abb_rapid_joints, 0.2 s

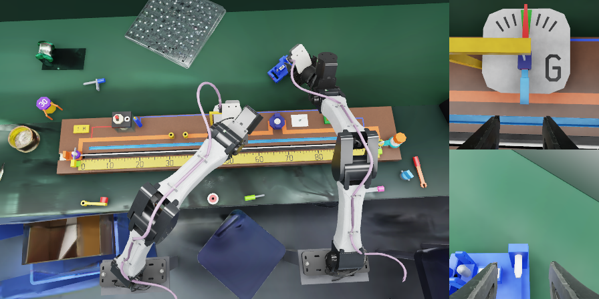R joints 1 147 110 6 -22 -29, 672 -237 80, 80 39 -46, 54 -80 25, 37. L joints -43 128 110 -50 -21 -39, 417 -3 117, 49 2 -87, 0 -100 -3, 29. Camera 81 24 1084, 27 -1 -96, -5 -100 0
T_ROB_R: MoveAbsJ [0.5,146.5,110.4,6.3,-22.5,-28.7], vmax, fine, tool0;
T_ROB_R: g_MoveTo 37.2;
T_ROB_L: MoveAbsJ [-43.5,127.7,109.5,-50.3,-20.6,-38.9], vmax, fine, tool0;
T_ROB_L: g_MoveTo 29.4;

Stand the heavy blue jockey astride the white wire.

T_ROB_R: MoveAbsJ [1.5,153.4,120.3,2.2,-21.4,-28.2], vmax, fine, tool0;
T_ROB_R: g_MoveTo 36.3;
T_ROB_L: g_MoveTo 29.6;
